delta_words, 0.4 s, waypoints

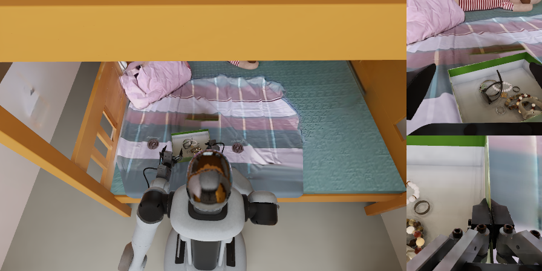R 48 1397 755, -12 56 82, 99 0 15, 2. L -183 1224 632, 18 25 95, 98 0 -19, 98. Camera 1446, 0 86 50, 100 0 0

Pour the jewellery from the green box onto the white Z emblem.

R right 21 up 35 away 44 tipaway 1 ccw 9 tipright 3 close 2
